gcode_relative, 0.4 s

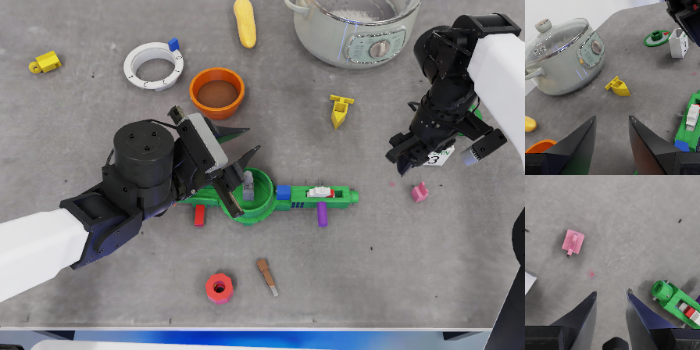R 353 -234 90, -17 8 -98, -60 79 17, 21. L 334 23 176, 66 -68 -33, -75 -55 -36, 26. Camera 4 -1 706, 46 0 -89, 3 -100 2

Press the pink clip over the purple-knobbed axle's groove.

T1 G91 G1 X6.4 Y-26.3 Z-0.8 A-9.2 B1.3 C-12.3 S20.6
T2 G91 G1 X21.5 Y28.1 Z30.1 A1.2 B-9.1 C-13.0 S29.4
